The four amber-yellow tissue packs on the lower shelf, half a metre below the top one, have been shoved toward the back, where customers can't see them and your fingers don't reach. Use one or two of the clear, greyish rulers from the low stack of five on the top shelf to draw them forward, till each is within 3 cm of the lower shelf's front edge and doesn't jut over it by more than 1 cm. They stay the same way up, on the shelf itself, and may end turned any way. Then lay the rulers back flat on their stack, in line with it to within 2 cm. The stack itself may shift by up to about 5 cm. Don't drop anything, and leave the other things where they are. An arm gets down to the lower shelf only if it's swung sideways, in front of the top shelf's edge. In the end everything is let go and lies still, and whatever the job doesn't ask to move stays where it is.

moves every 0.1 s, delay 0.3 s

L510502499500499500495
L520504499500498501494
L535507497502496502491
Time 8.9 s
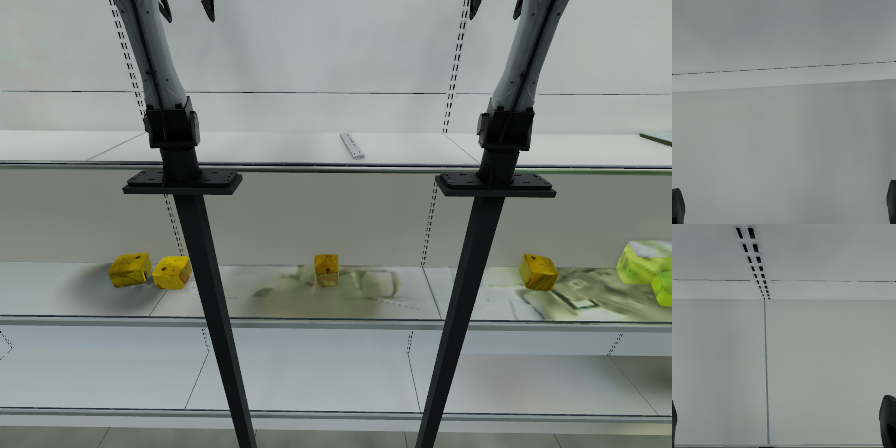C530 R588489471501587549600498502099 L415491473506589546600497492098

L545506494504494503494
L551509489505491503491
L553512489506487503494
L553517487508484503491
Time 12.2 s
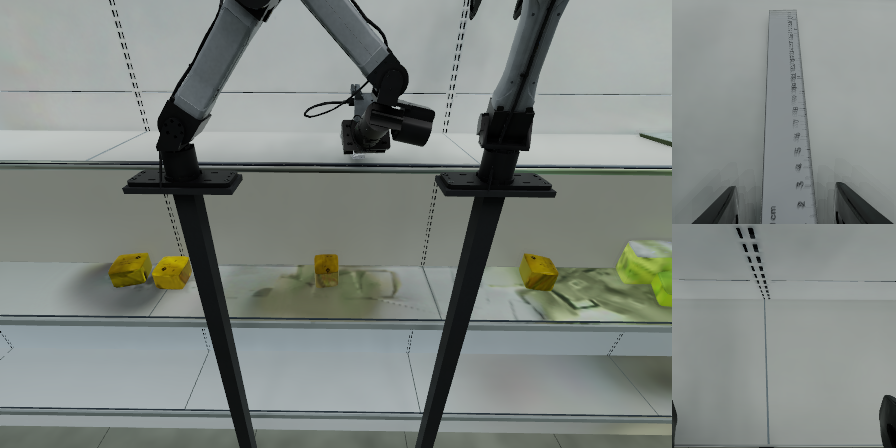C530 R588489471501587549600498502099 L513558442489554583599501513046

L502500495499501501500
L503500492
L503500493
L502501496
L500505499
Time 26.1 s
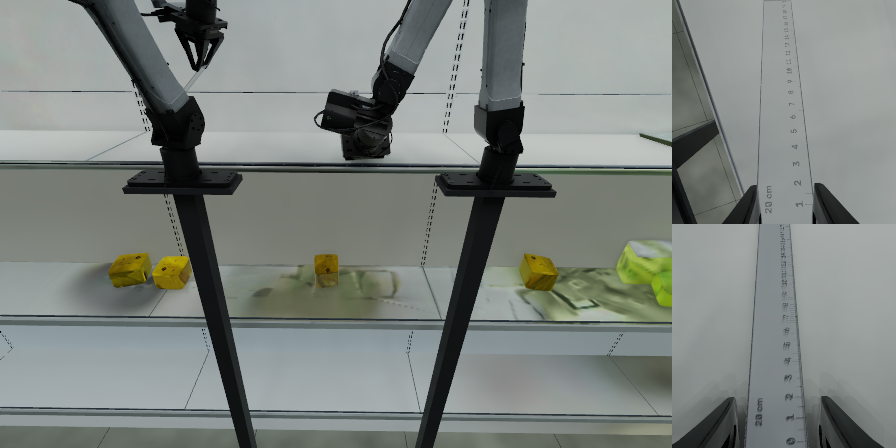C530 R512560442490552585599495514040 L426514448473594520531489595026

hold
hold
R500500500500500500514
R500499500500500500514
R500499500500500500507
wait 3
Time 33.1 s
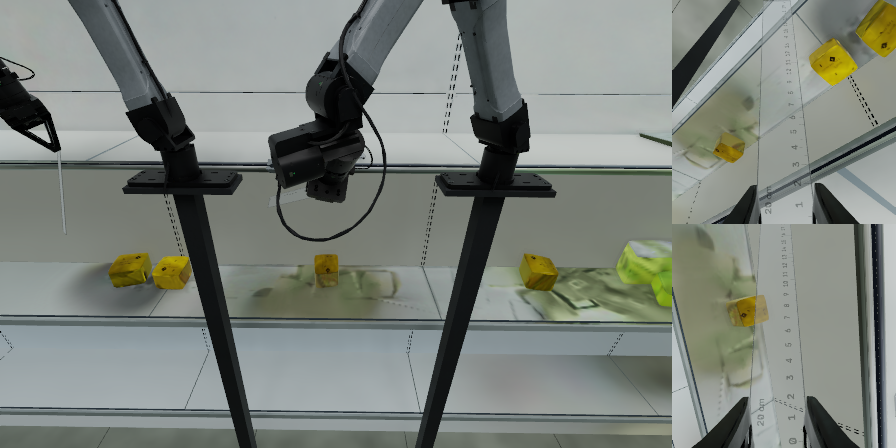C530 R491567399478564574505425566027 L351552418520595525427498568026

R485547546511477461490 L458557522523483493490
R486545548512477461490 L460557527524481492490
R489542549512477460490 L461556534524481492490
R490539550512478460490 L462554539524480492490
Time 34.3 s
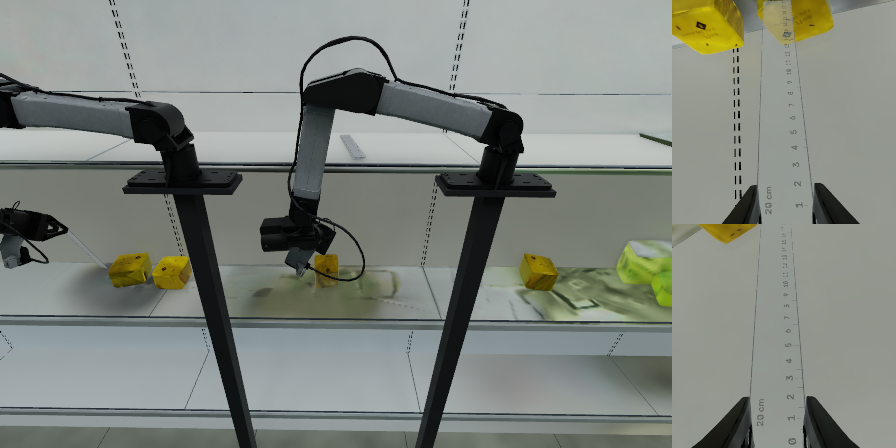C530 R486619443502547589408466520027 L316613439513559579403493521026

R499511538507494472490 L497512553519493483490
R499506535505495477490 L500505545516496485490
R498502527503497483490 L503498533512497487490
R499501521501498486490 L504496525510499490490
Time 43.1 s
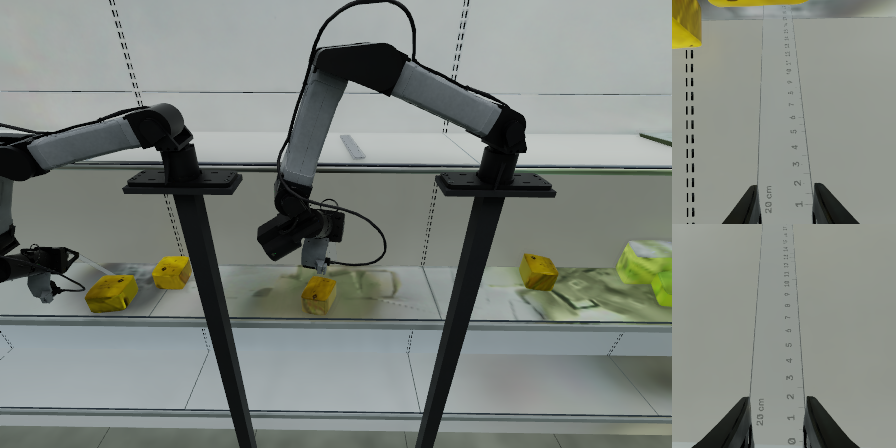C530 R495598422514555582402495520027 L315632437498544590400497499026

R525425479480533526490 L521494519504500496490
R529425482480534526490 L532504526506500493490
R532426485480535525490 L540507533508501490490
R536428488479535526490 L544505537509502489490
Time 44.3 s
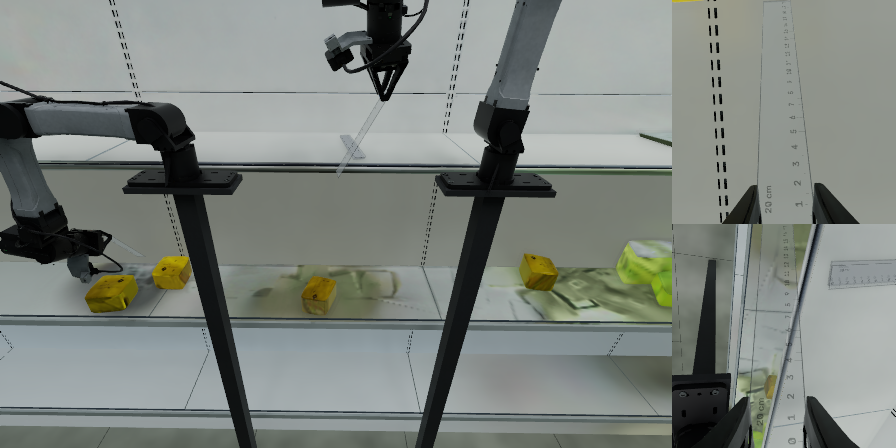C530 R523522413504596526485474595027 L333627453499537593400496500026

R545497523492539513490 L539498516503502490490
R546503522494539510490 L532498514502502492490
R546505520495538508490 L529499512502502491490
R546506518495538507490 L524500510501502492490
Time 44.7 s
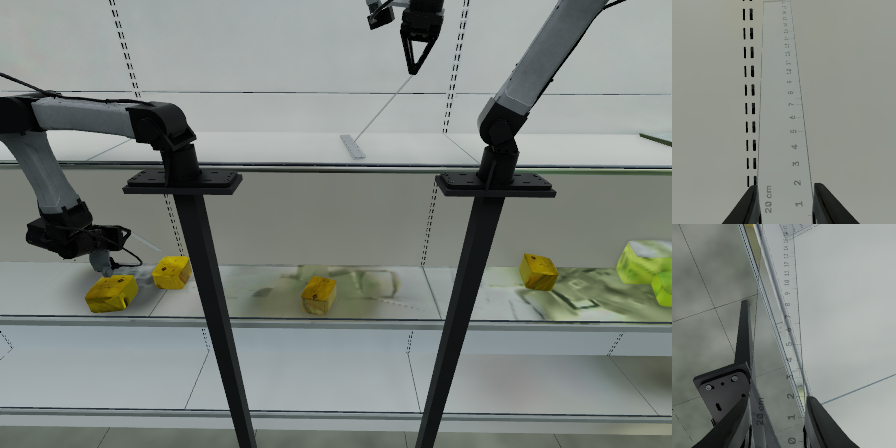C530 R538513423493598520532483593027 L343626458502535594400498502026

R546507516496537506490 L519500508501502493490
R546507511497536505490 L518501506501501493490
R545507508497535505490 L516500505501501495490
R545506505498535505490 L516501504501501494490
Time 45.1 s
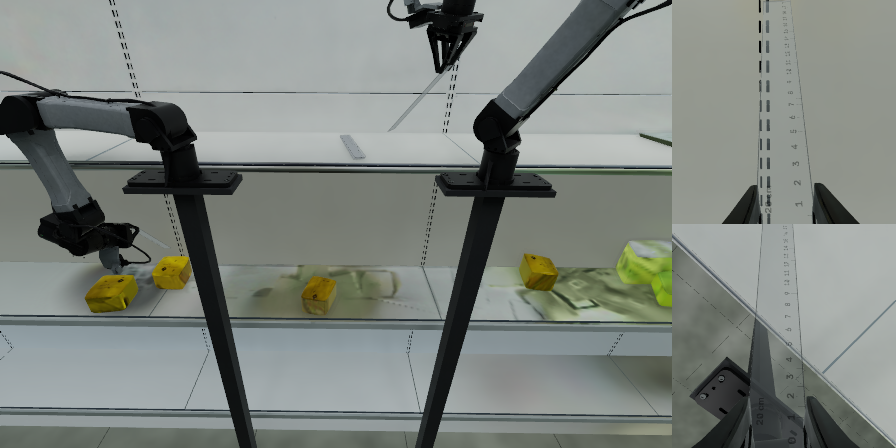C530 R555514433496598520573489567027 L347626461503534594400501503026

R546505502498534505490 L516502503501502494490
R545504497499534504490 L515501503501502495490
R544503493500533504490 L515501504501502496490
R543502488500533504490 L514501503501502496490
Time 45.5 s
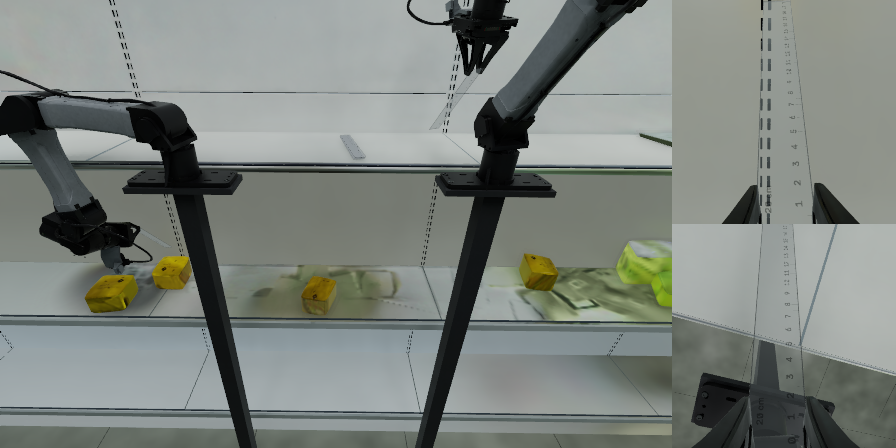C530 R573515438503598519596492526027 L347625461503534594400502503026

R543501485501534504490 L511501502501501496490
R542500481501534505490 L506500500
R541499480502534505490 L505501500
R540496478503533505490 L503501500
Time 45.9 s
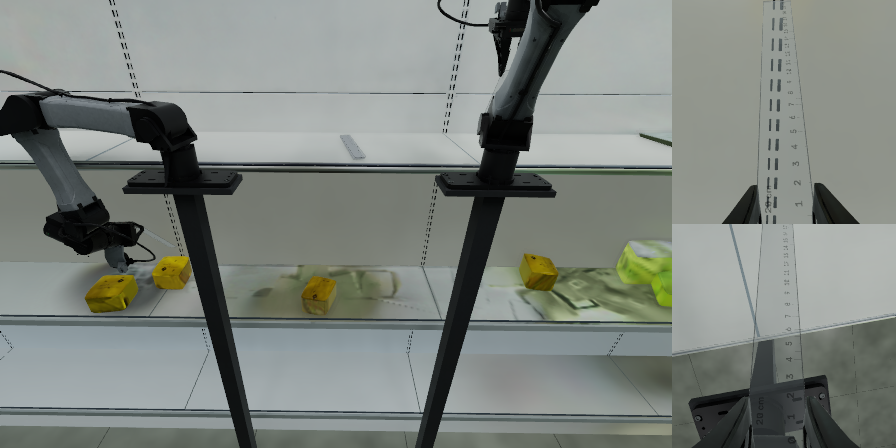C530 R591516436510598516598494480027 L350626462505534594400504504026

R540493477504533504490 L502502500
R541490476505533504490 L502502500
R541490474505533504490 L502502500
R542495473506534506490 L502502499
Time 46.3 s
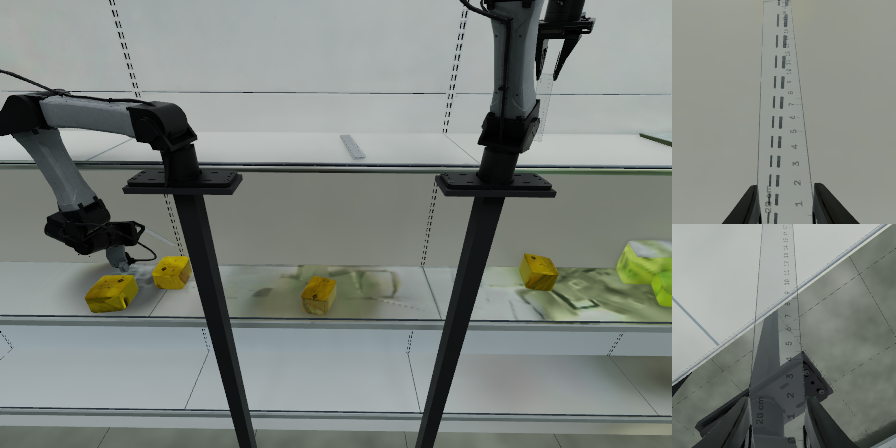C530 R607517427511599509579496438027 L350625462506533594400506504026

R542499472507534507490 L502502499
R544511477510534510490 L502502499
R547520482512534511490 L502502499
R548534491515533514490 L502502499
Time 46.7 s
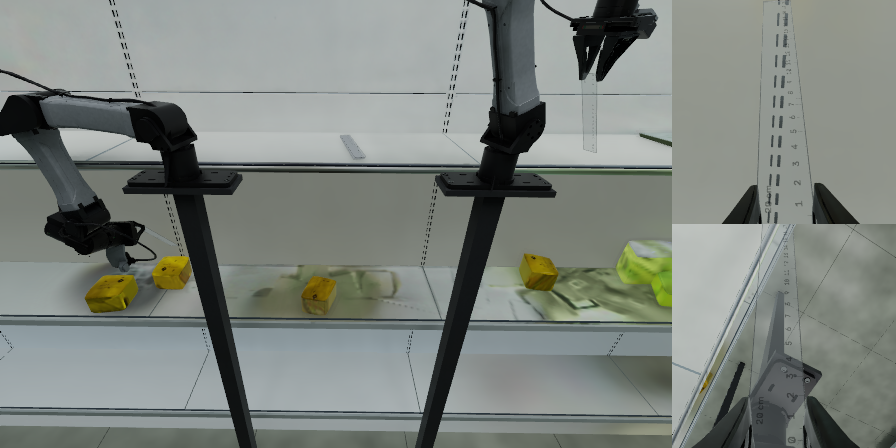C530 R621516416507600505546501411027 L351625462506533594400506504026

R547543497517534515490 L502502499
R546552504519534516490 L502502499
R545557509520534517490 L502502499
R543561514520534518490 L502502499
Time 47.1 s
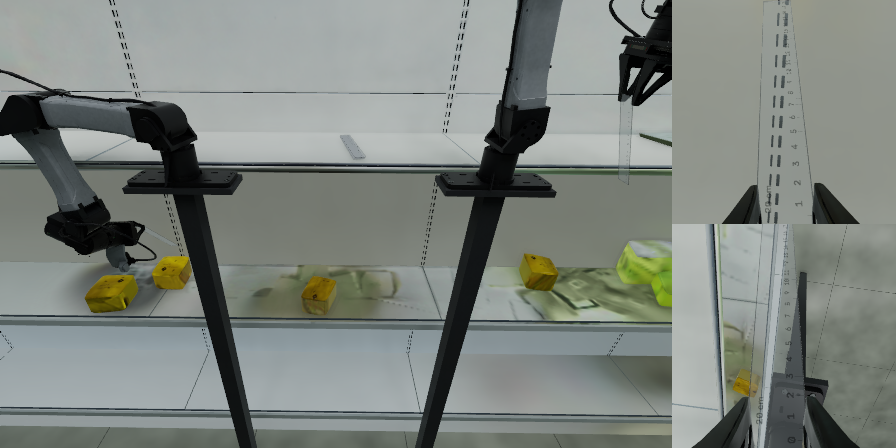C530 R637527407493599512509512401027 L351625462506533594400506504026

R542562517521534518490
R541562521521534517490
R540562524521535517490
R539562529521534517490
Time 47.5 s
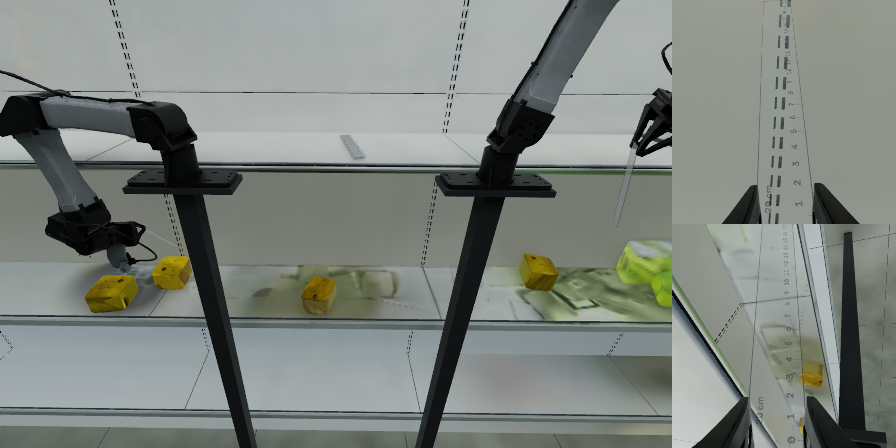C530 R650550407478593531472524407027 L351625462506533594400506504026

R538561532521534518490
R537559538521534519490
R536556543522534519490
R535552550522533520490
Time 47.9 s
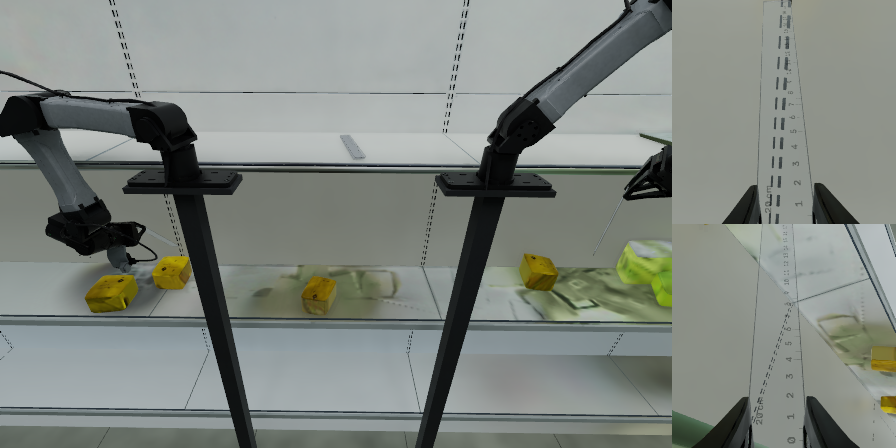C530 R661576413474581552439528426027 L351626462506533594400506504026

R534548558523531522490
R532543563524528524490
R531539563525527525490
R526532559524524525490
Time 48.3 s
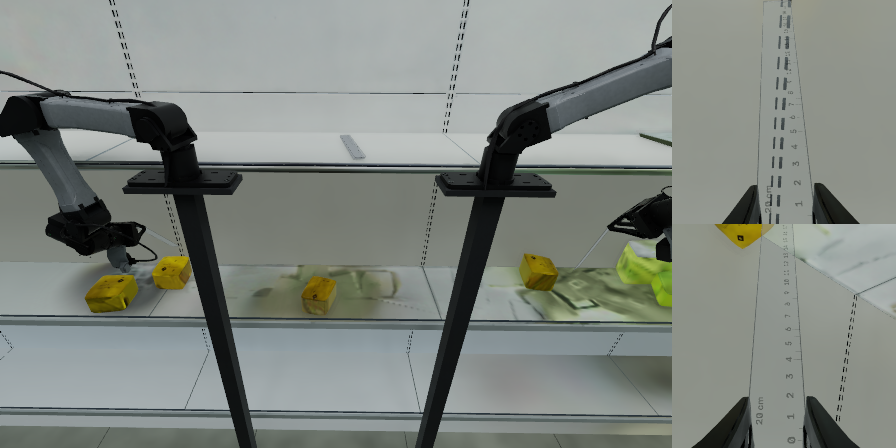C530 R671601423481567572415525454027 L351626462506533594400506504026

R522526555523521527490
R517517551521516526490
R513513548519512524490
R506505542515508521490
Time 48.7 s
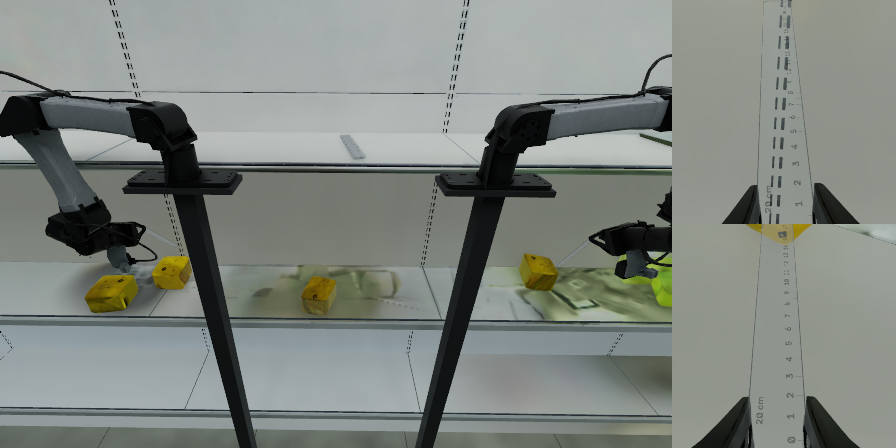C530 R680620442491551586404517479027 L351626462506533594400506504026

R501501537512505519490
R499497527509503516490
R498496520507501513490
R498495511506500509490
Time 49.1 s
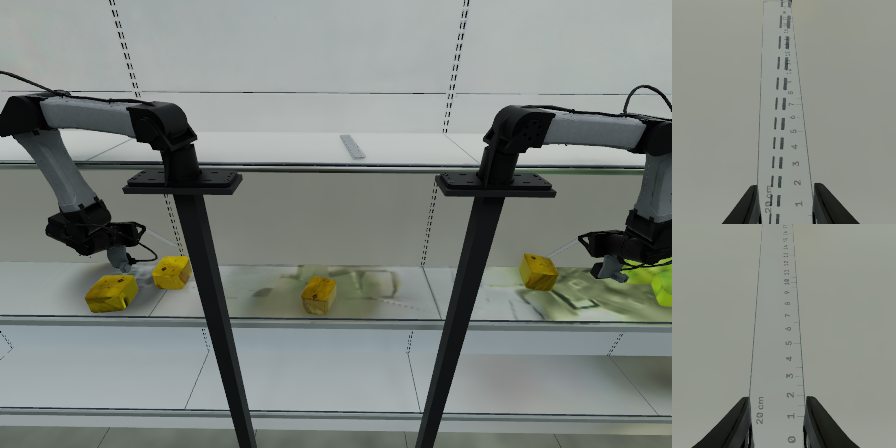C530 R685629456496538592401507493027 L351626462506533594400506504026

R499494507506500505490
R499494505505499502490
R497494504505498502490
R496494504505498502490
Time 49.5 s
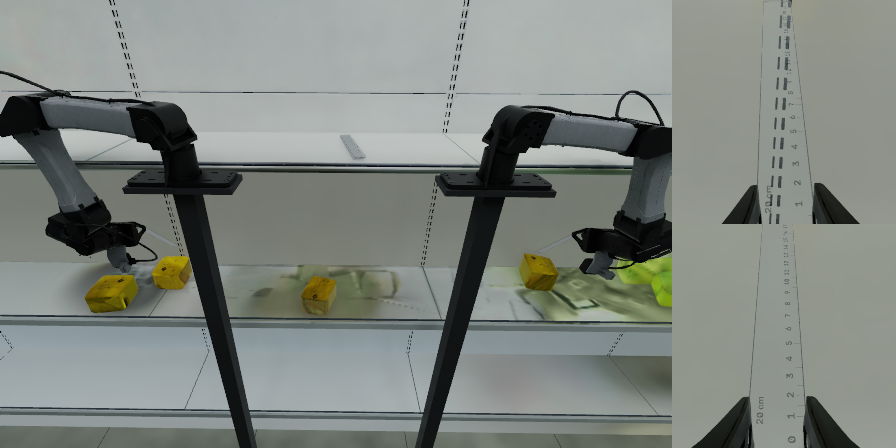C530 R685630462495535593400496496027 L351626462506533594400506504026

R497494504505498501490
R497495503504498501490
R498497502503499500490
R500498501
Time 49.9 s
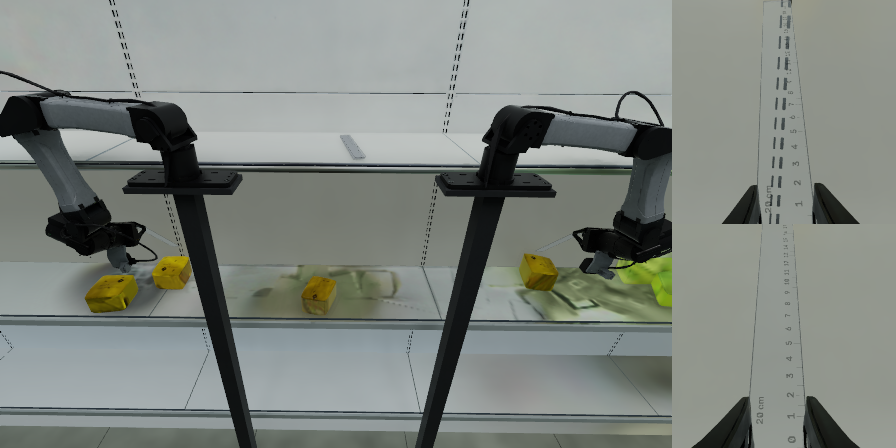C530 R685629462495534594400495497027 L351626462506533594400506504026

hold
hold
hold
hold
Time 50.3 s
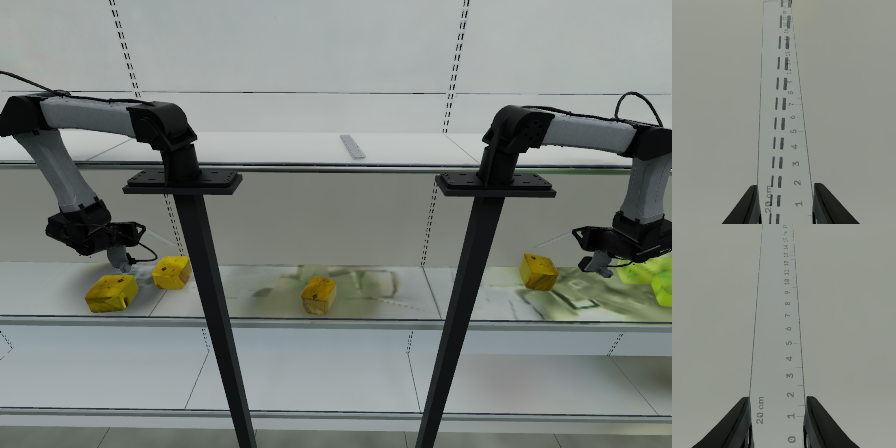C530 R685628463494531595400495495027 L351626462506533594400506504026

hold
R498509501501499500490 L498510500501501500490
R496517501502499501490 L497519499
R495525501 L494526499502502500490
R494528500 L491526499503502501490
R496521493499500502490 L489520493503501504490
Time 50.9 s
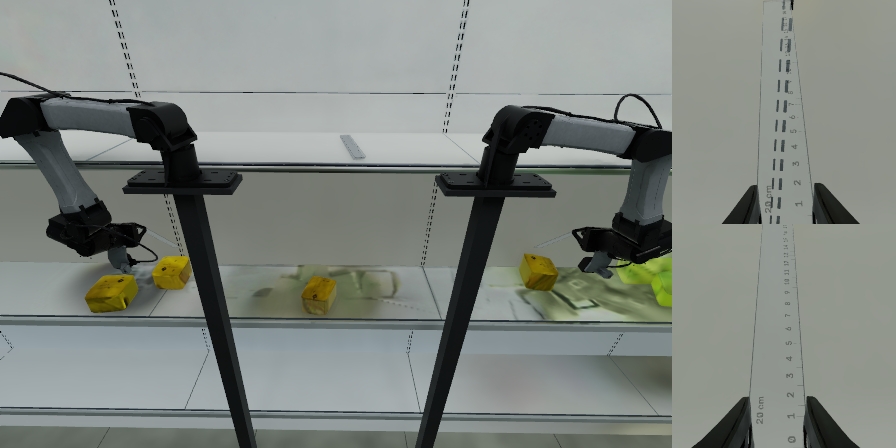C530 R685629463494530595400496495027 L352628462507533594400507504026

R497514487498500500490 L490515487502500505490
R499502476496501496490 L493504476500498507490
R499496466494502493490 L495497469498498510490
R499492456491503492490 L499493463495497512490
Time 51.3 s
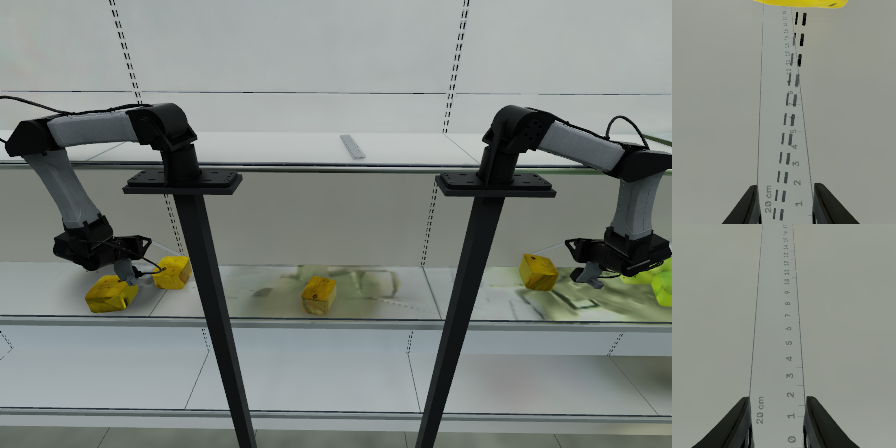C530 R682638463492529595401492494027 L353637461510532594401512507026

R505485452489503489490 L497489460493497514490
R512479454488502485490 L490486460492498517490
R513478454488502484490 L485485458491498518490
R511482461489501486490 L484488465491500518490
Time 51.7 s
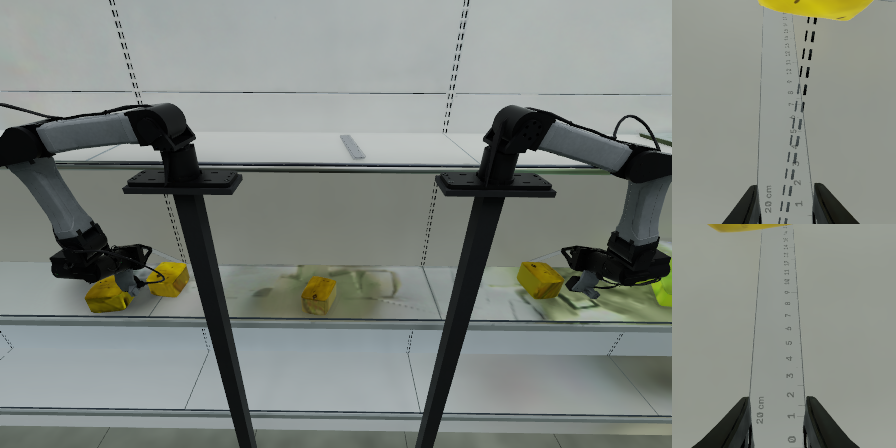C530 R676640453492533594401486496027 L358638451507533594401514502026

R507486468490500490490 L485492471492500516490
R506490480492499492490 L485495482493502513490
R507490488494499493490 L486495489495502509490
R509490491495499495490 L484495493496501508490
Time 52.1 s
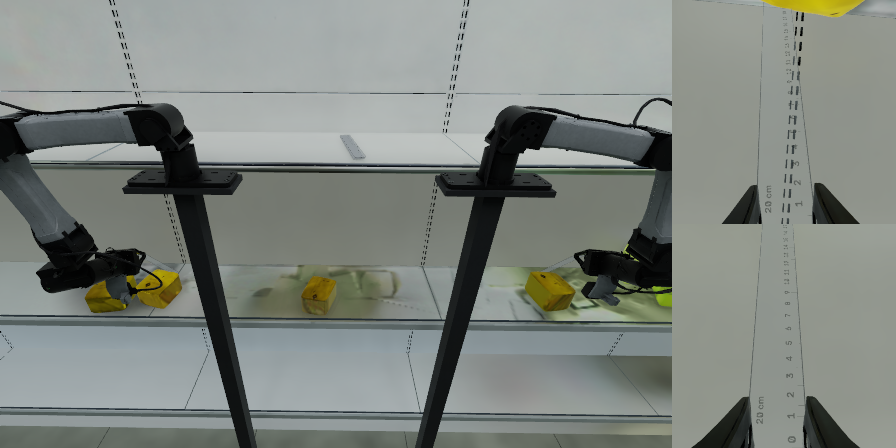C530 R677636441498540591400495500027 L359635440500539592400506497026

R510489492496500496490 L482494494496501507490
R512489492496500495490 L482494494496500506490
R512489492496500496490 L481494494497500506490
R511490493497500496490 L484496495498500505490
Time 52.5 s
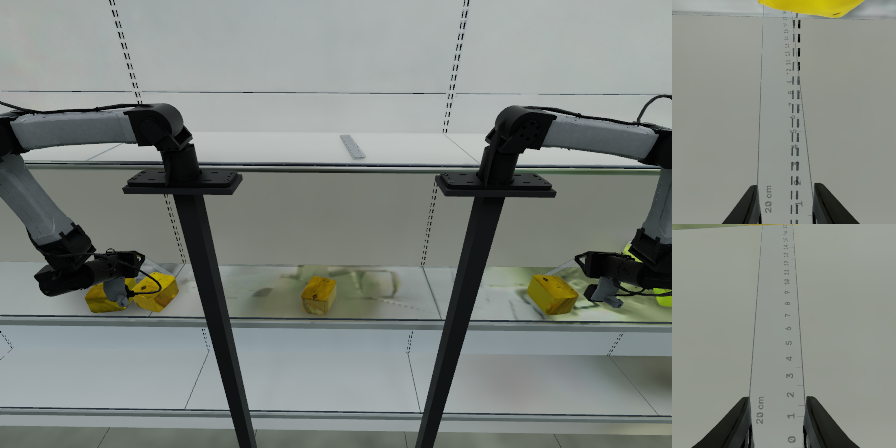C530 R675636439498543590400497499027 L360635438500541591400502499026

R506494495498500498490 L490498496498500503490
R500499498 L494500498
R496502500 L496500499
R496502500 L497500500
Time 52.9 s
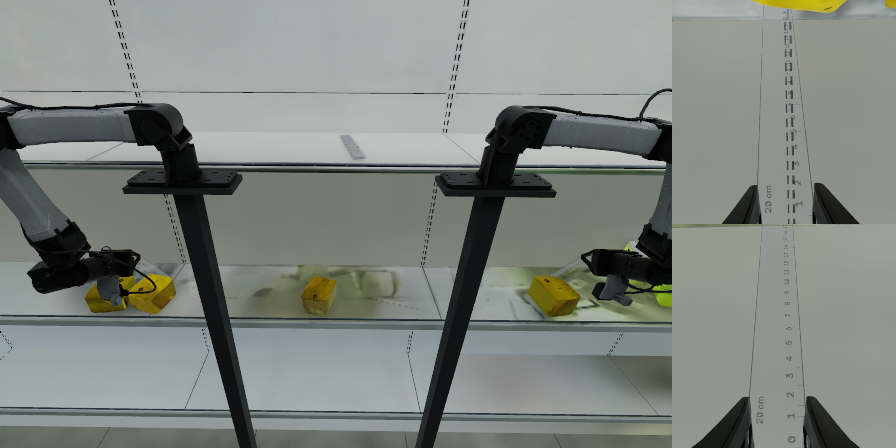C530 R679634438500545589400501499027 L358634437498543590400498499026

R498501500
hold
hold
hold
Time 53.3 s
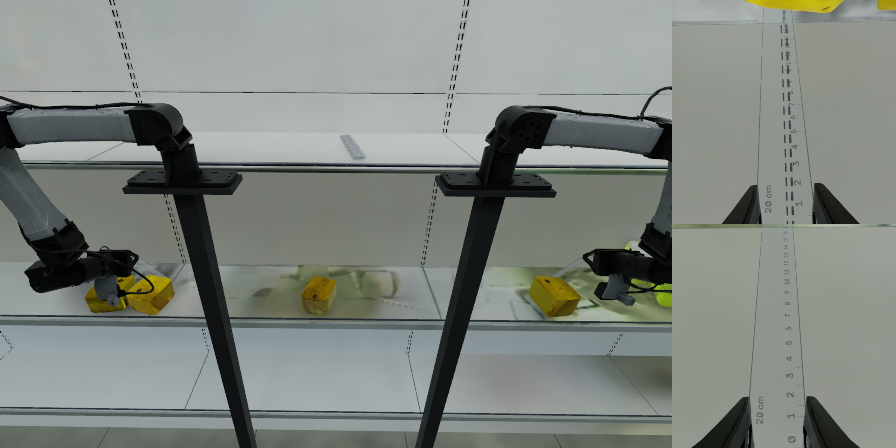C530 R679633437500546589400501499027 L357634436498544590400497499026

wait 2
R500492501 L500488501
R500484501 L500476502
R501471501 L501465498
R506460501 L504462494
R509458489499500496490 L506461481498502501490
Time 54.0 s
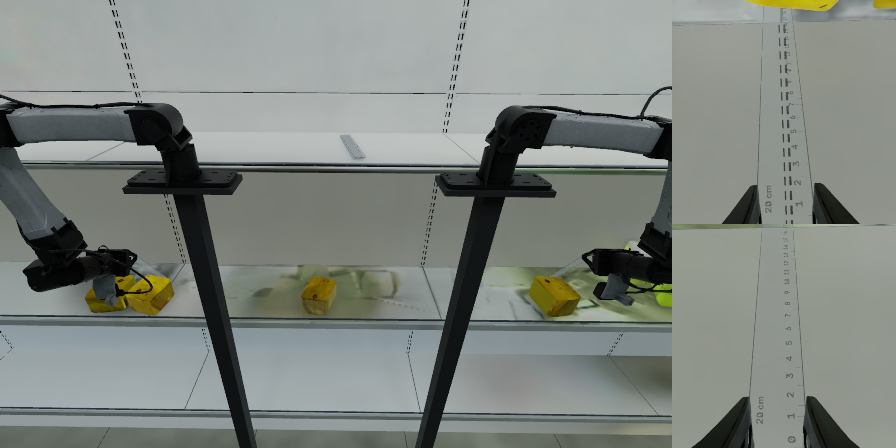C530 R677633437499546589400500499027 L356632436498544590400496499026

R508462477499499496490 L506461469496505504490
R502460466495496493490 L505451465490512510490
R499456462492492489490 L504442465485519516490
R499446467488487484490 L507433472480524518490
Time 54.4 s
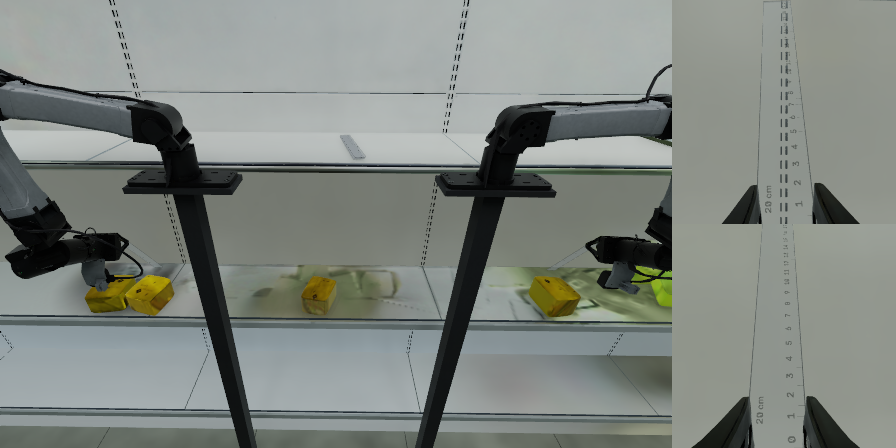C530 R677622436498546589400497499027 L356618432500545589400502499026

R499441471486484480490 L511432475478526519490
R494441476484482480490 L519434481476527517490
R488443478483482482490 L524436485475527515490
R483445481481482483490 L529437490474527514490
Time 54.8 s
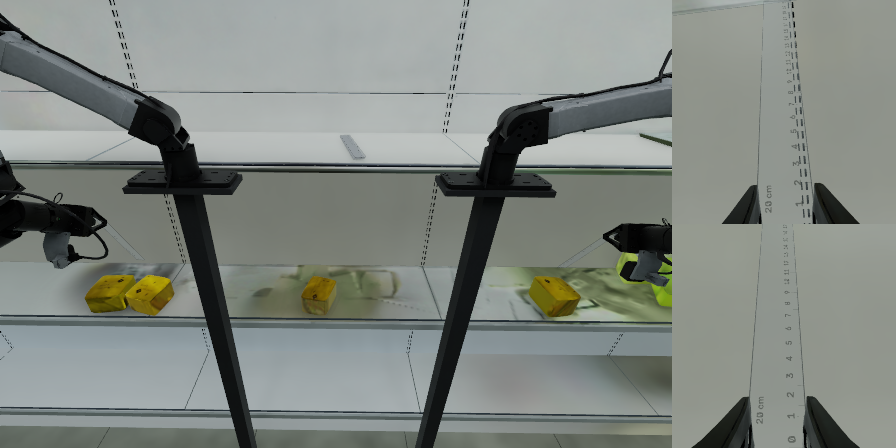C530 R675606424494552585400498494027 L355594422507557582401492514026

R481445483481482484490 L531437493473527515490
R479444485480482485490 L534439498473526515490
R478445487480482485490 L536441500473525516490
R475446491480482485490 L539445504474524516490
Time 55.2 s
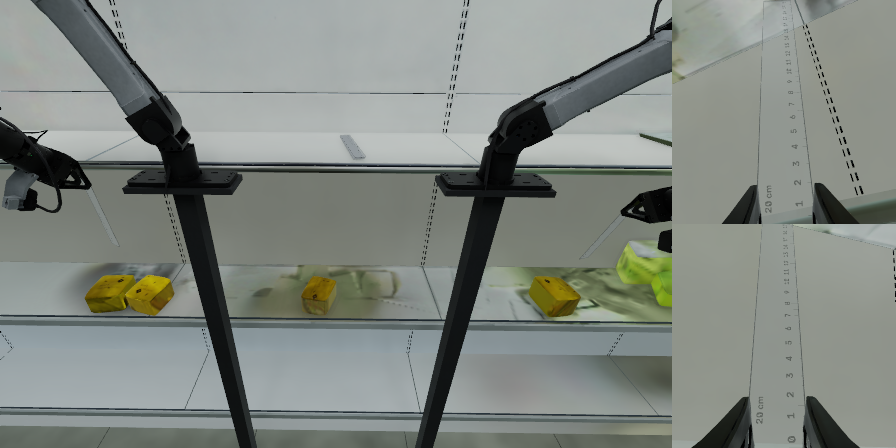C530 R671585418490567574404512476027 L360567418512578562411482541026

R473447494480482485490 L540447506474524516490
R470448500480481486490 L542450507476523517490
R469449502480481485490 L538449507477521519490
R467451504480482485490 L534451507481521522490
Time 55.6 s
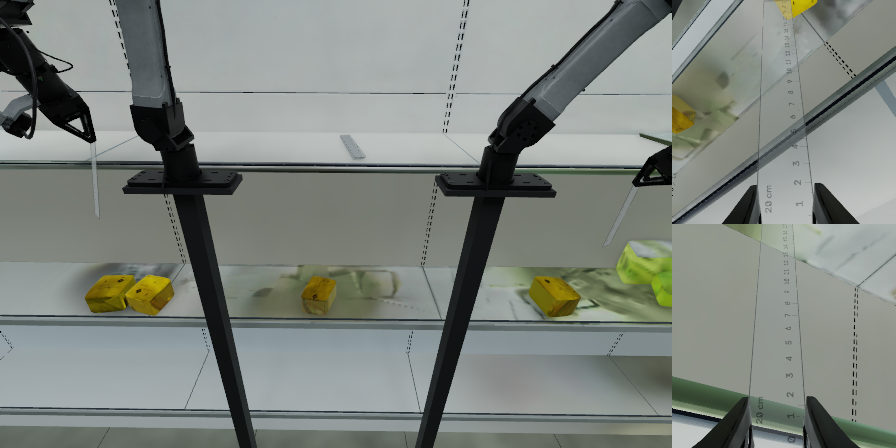C530 R664564413491581558411520459027 L373543422508593537431479569026

R466452505480482485490 L532455507483520522490
R464454506481482484490 L528467508487519520490
R463457507481483484490 L524474511491517518490
R460460509481482483490 L522484514494516516490
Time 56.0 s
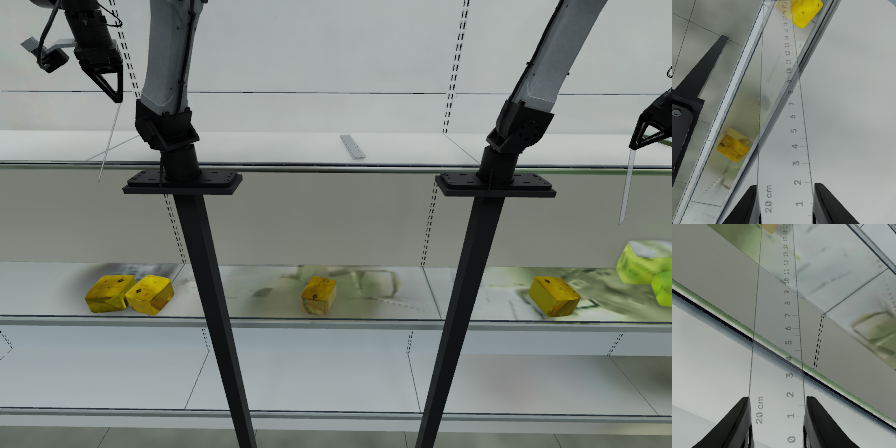C530 R653544415496591541425524439027 L391525427497598517460483590026

R459462510482482483490 L521488518496516515490
R456468513484480482490 L522493520498516514490
R456473516485479482490 L523495522500516513490
R458483519488479484490 L527498522502517513490
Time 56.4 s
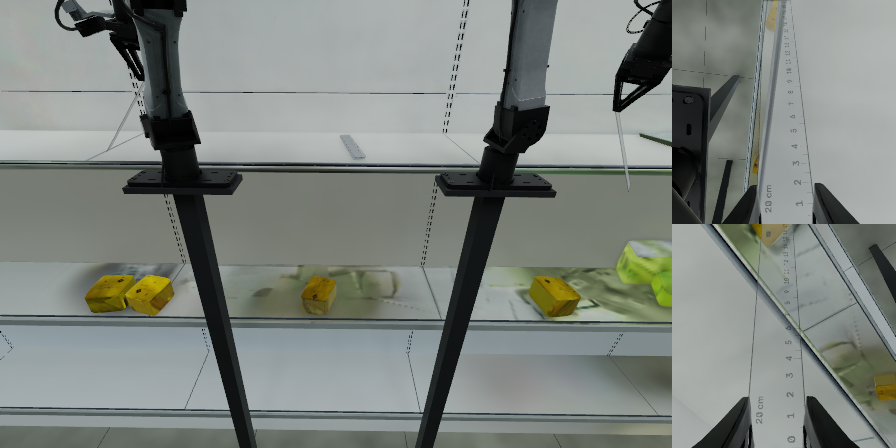C530 R639527420508596525444525421027 L404517432484598514491485598026

R462490520491481486490 L530500523503517513490
R465498519493482488490 L534503522504518513490
R468502519495483489490 L537507521504518514490
R470505519496484490490 L544510520506519516490
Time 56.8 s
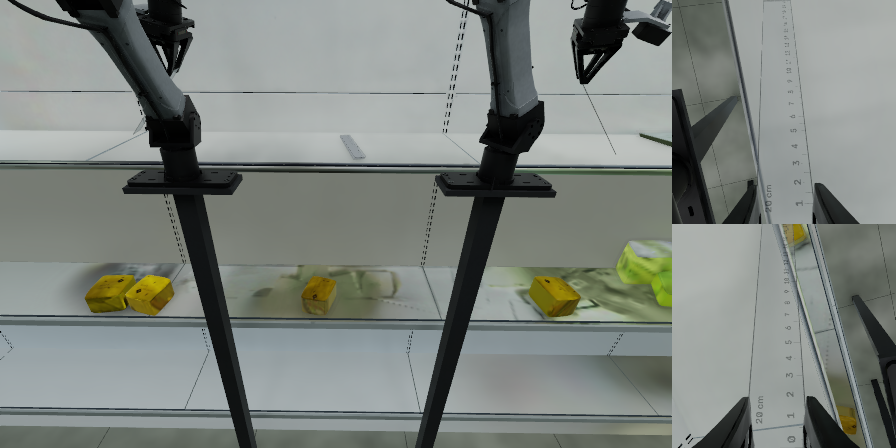C530 R622517428522596519475524406027 L416515438478595521521483596026

R472506519497485490490 L549513519507520517490
R474507520499485490490 L557516515510522518490
R475506520501485489490 L563517512513524519490
R474507519502485489490 L568519505516526519490
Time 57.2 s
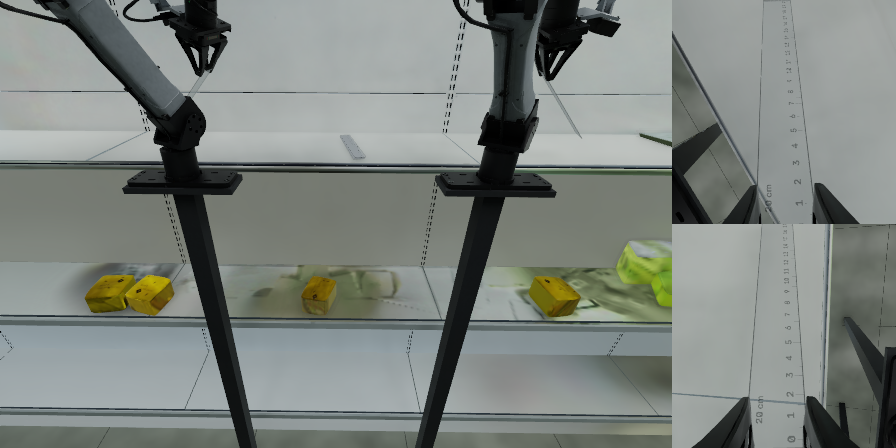C530 R608517436526594522505521402027 L432516442477592533550483585026

R473508519503485489490 L571520501518526519490
R473509517504485489490 L571523497520526518490
R472509516505484489490 L572525495521526518490
R471508514506484489490 L572527493521525516490
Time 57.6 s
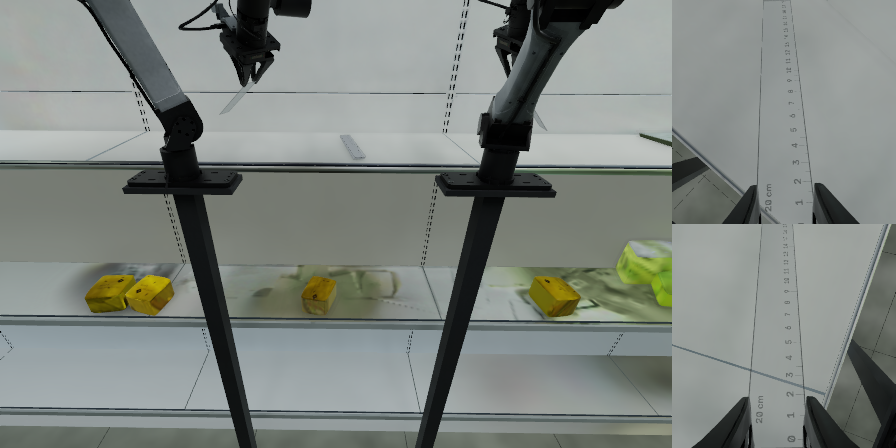C530 R596519443528591530533520408027 L455522443476584549578487561026

R469508513507483489490 L574528493521525514490
R471508510508485489490 L571533497520522511490
R473508509508486490490 L567538500518520511490
R479506508509490491490 L553538506514515510490
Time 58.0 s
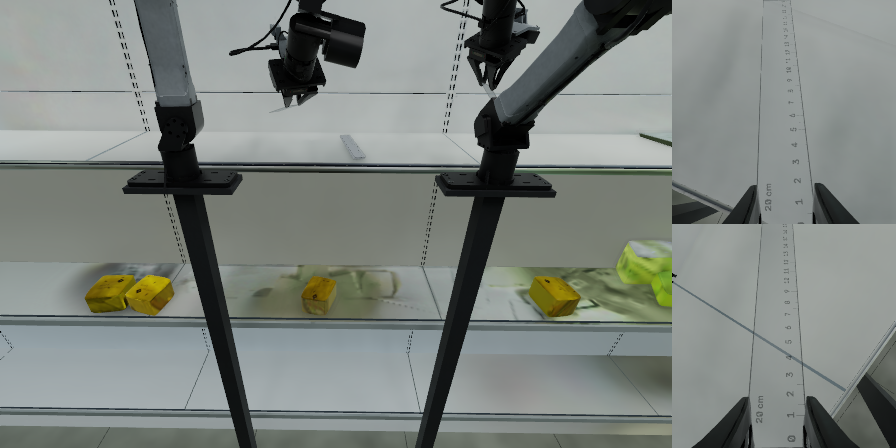C530 R583523447526587541558520421027 L479533438480571568594494534026

R482504507508491492490 L543536508511511510490
R488503506507495493490 L529527509508508508490
R491502506506497495490 L521522508507506506490
R496500506505500496490 L512513506506505506490
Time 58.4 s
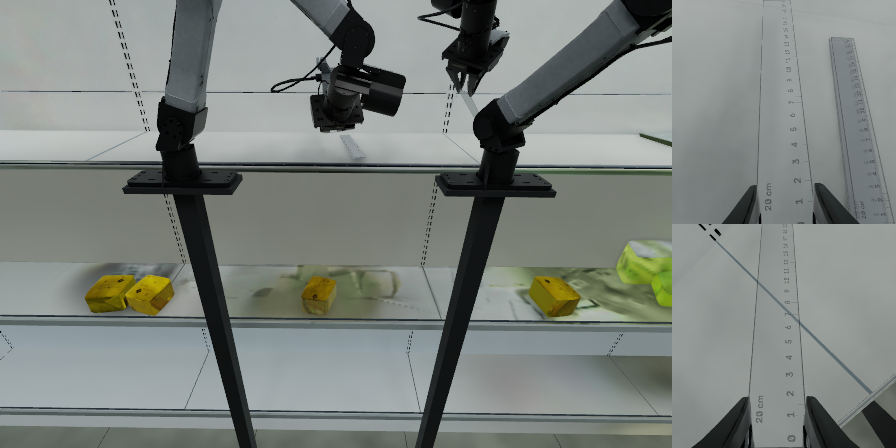C530 R572526448523583551575518437027 L499547437489560579599496517026

R499499506504501497490 L508508504505504505490
R500499505504502498490 L505505503504503504490
R500500505503502498490 L505505503504502504490
R499500505503502498490 L504505503504502504490
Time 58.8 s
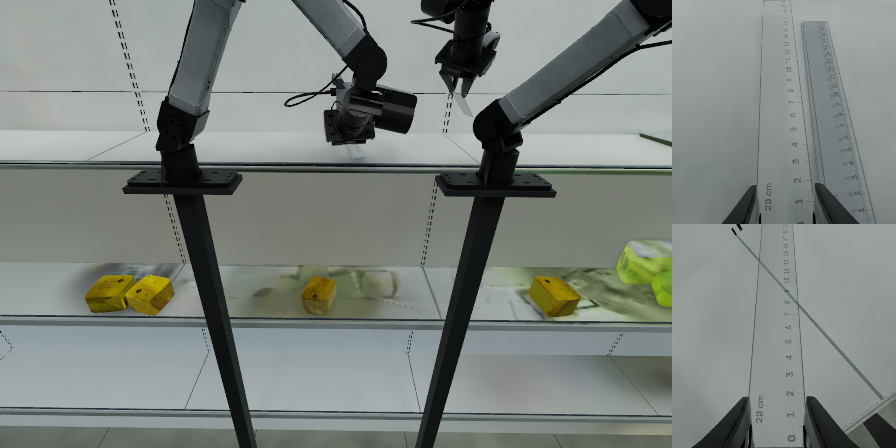C530 R569527448522580555580518442027 L504553439491557581599498512026

R499500505503501498490 L504505503504502503490
R500500504 L502505502503502503490
R501500502 L501503501502501502490
hold
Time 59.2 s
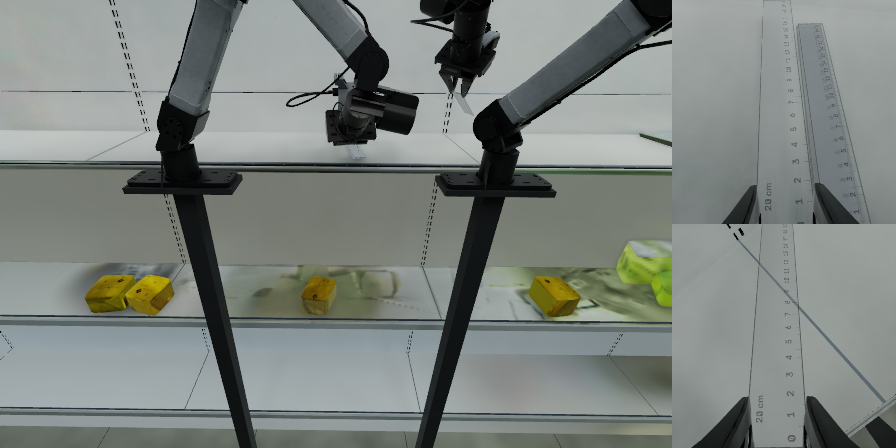C530 R569526449523579557579518442027 L505553439491556582599499511026

hold
hold
hold
hold
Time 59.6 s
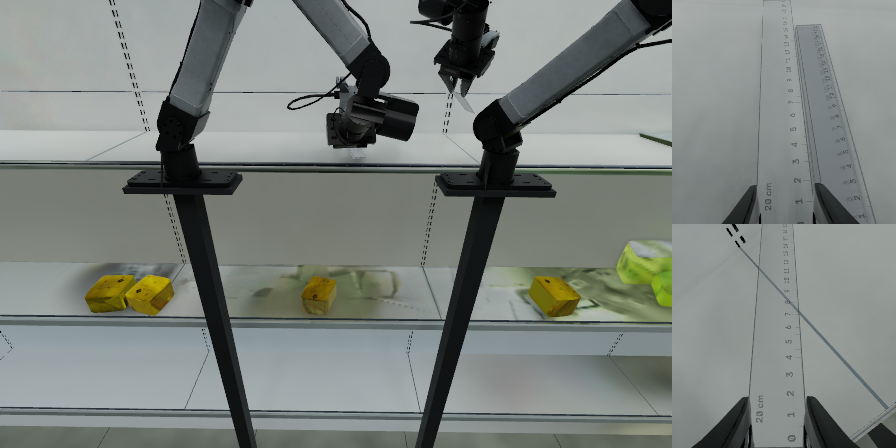C530 R569526449525578558579518442027 L505554440491554584599502510026

L507501500
L514502500
L518503499
L518504499500499501490
L514503500
L511503500
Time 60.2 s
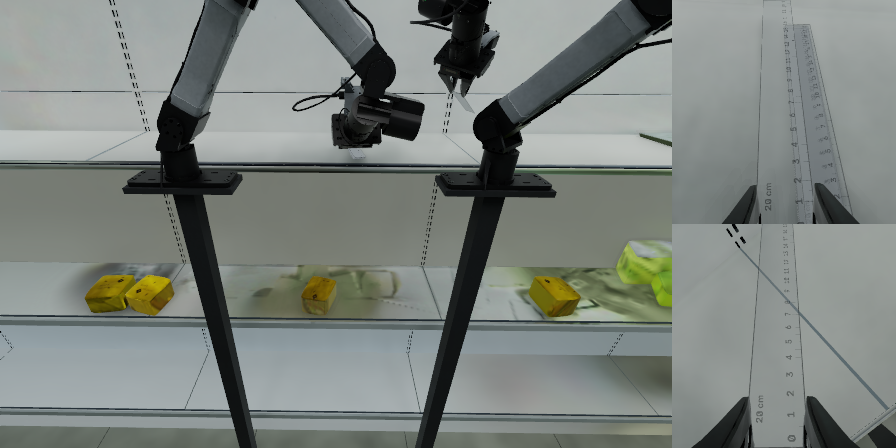C530 R569526450525578558579518442027 L509554440491554584599500510026

L504504500
L501506500
L498508500
L498510499
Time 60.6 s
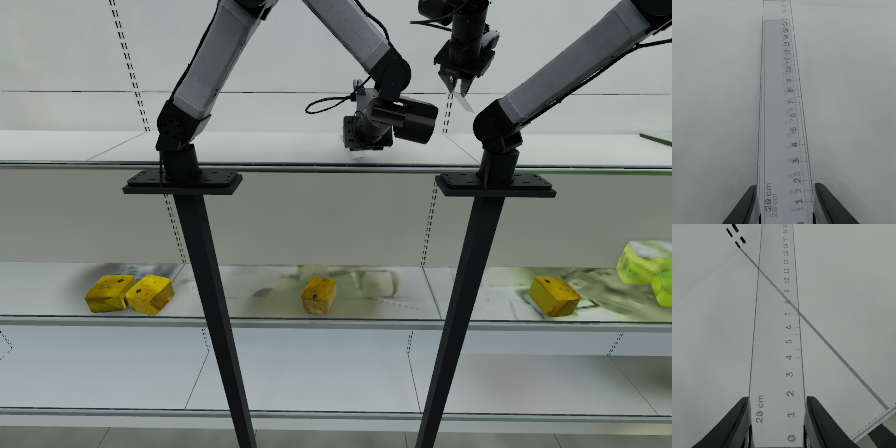C530 R569526450525578558579518442027 L514556440491554584599501510026

L498509499
L497509500
L497508500
L496507500
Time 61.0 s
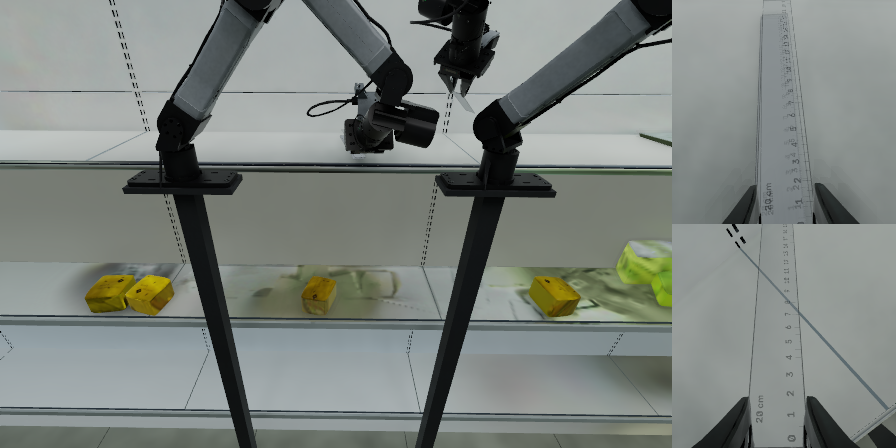C530 R569526450525578558579518442027 L515557440490554584599502510026

L495506500
L496505500
L495504500
L495504499
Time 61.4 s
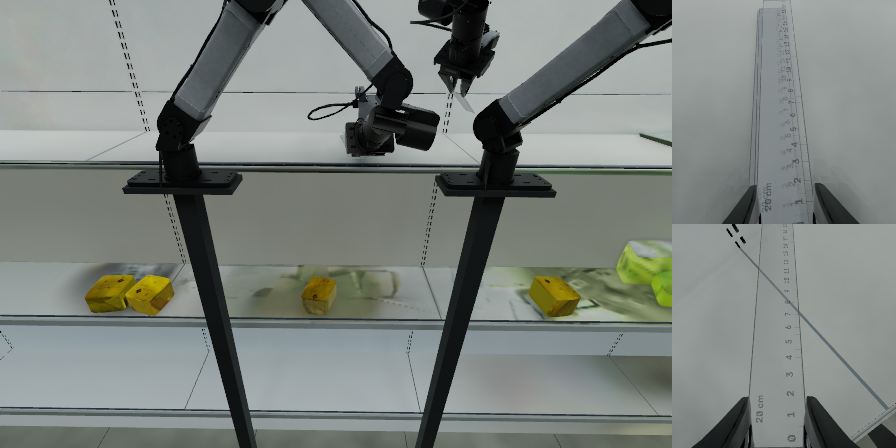C530 R569526450525578558579518442027 L515559440491554584599501510026

L495504499
L495504500
L495504500
L496503500
L498502500
hold
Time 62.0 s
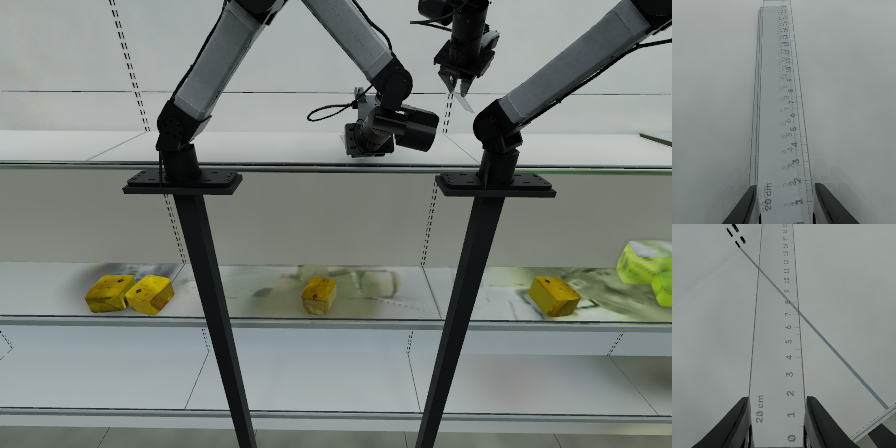C530 R569526449525578558579518442027 L515559440491554584599501511026

hold
hold
L500500499499499500514
L500500499499499500512
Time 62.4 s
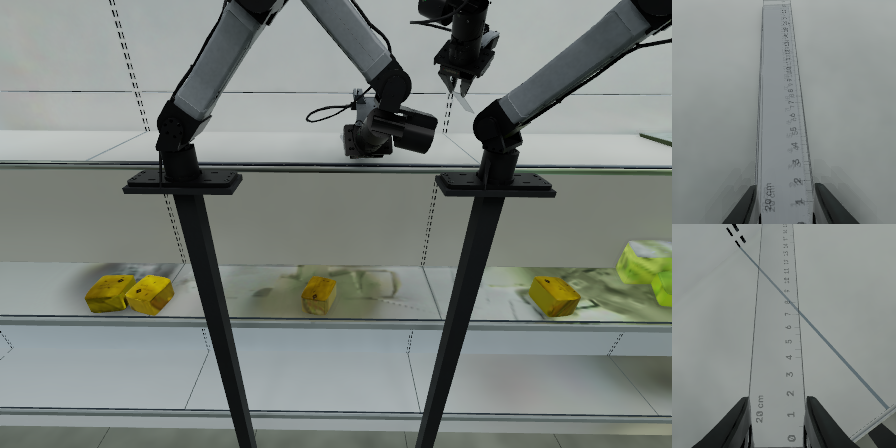C530 R569526449525578558579518442027 L514560440490554584599501511026

L500500500499500500507
hold
hold
hold
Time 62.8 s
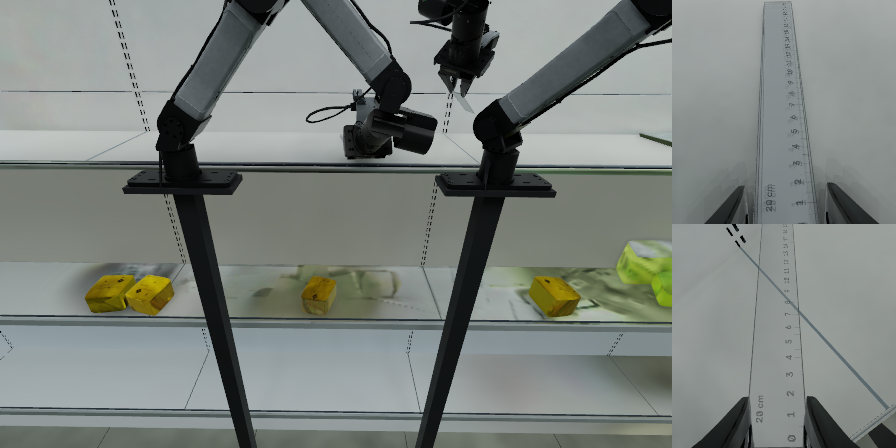C530 R569526449525578558579518442027 L514560440490554584599501511038

L502495499499500500508
L503491499500500500508
L503484500500500500509
L505478500500500498505
L503466502499500497507
L502453503498500495505
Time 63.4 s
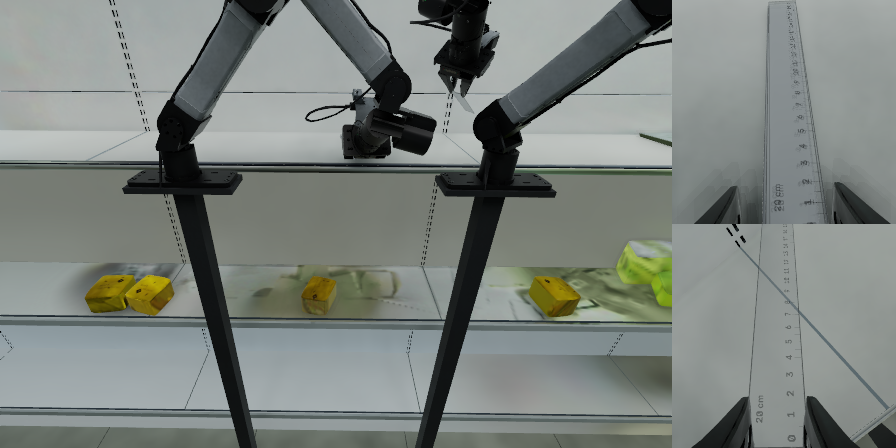C530 R569526449525578558579518442027 L513560440488554584599504512046

L496435510495500494507
L488425517493499494505
L473425526489499495507
L464430530487501496505
